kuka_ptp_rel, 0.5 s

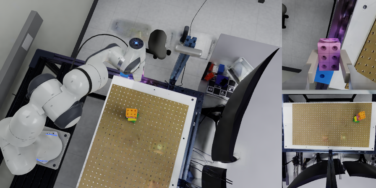R joints 44 42 15 -92 -16 133 98, 385 578 63, 3 -1 -100, 23 -97 1, 41. Camera 530 105 1236, -8 28 -96, 96 26 0

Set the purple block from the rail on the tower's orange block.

PTP_REL {A1 0.04, A2 0.02, A3 -0.15, A4 -0.11, A5 0.36, A6 0.16, A7 -0.27}
GRIP(0.0)
